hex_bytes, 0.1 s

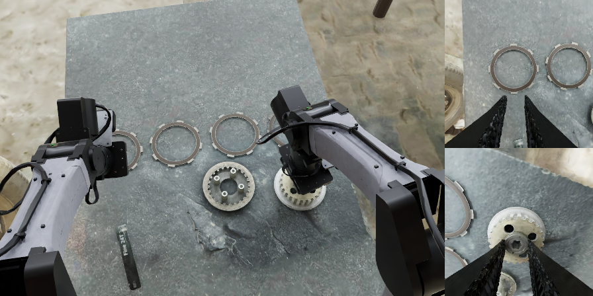R 167 769 317, 14 99 4, 37 -1 -93, 37. L -228 738 344, -3 90 43, 100 -2 9, 29. Camera 808, 0 89 45, 100 0 0

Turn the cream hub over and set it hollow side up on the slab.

8087FE79D8047E9817C3085889780F75C89A8CBA18
